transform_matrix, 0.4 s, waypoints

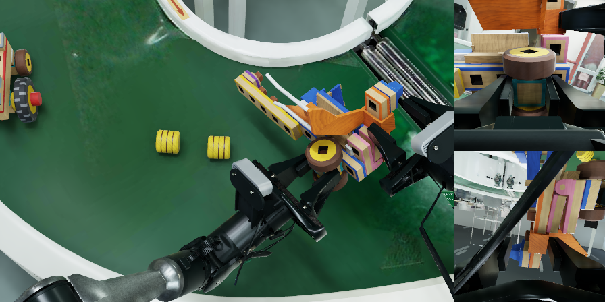R 445 -120 295, 68 66 -33, -73 67 -15, 51. L 398 -50 210, 75 -64 15, -65 -69 31, 31. Camera 10 22 1019, 42 9 -90, 20 -98 0
right matrix: -0.116 -0.727 0.676 0.445 -0.342 0.669 0.660 -0.120 -0.933 -0.155 -0.326 0.295; gripper: 0.051
left matrix: 0.097 -0.650 0.754 0.398 0.332 -0.693 -0.640 -0.050 0.938 0.312 0.148 0.210; gripper: 0.031

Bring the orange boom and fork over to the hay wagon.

right matrix: -0.122 -0.749 0.651 0.441 -0.337 0.649 0.682 -0.112 -0.933 -0.136 -0.332 0.292
left gripper: 0.000
